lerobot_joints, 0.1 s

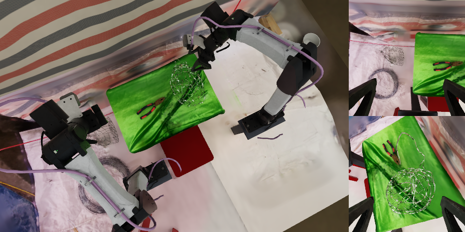R joints 17 105 90 -59 -39 -40, 348 -92 625, 2 66 -75, 90 -35 -28, 90. L joints 13 75 90 -78 5 12, 277 361 735, 46 2 -89, 1 -100 -1, 90. Camera 51 138 1387, 15 -8 -99, -44 -90 0
{"right_j1.pos": 17.3, "right_j2.pos": 104.6, "right_j3.pos": 89.5, "right_j4.pos": -58.6, "right_j5.pos": -38.6, "right_j6.pos": -40.2, "right_grip.pos": 100, "left_j1.pos": 13.5, "left_j2.pos": 74.7, "left_j3.pos": 89.8, "left_j4.pos": -77.9, "left_j5.pos": 5.2, "left_j6.pos": 11.5, "left_grip.pos": 100}

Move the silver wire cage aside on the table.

{"right_j1.pos": 19.2, "right_j2.pos": 104.9, "right_j3.pos": 86.9, "right_j4.pos": -53.2, "right_j5.pos": -38.0, "right_j6.pos": -36.4, "right_grip.pos": 100, "left_j1.pos": 13.5, "left_j2.pos": 74.7, "left_j3.pos": 89.8, "left_j4.pos": -77.9, "left_j5.pos": 5.2, "left_j6.pos": 11.5, "left_grip.pos": 100}
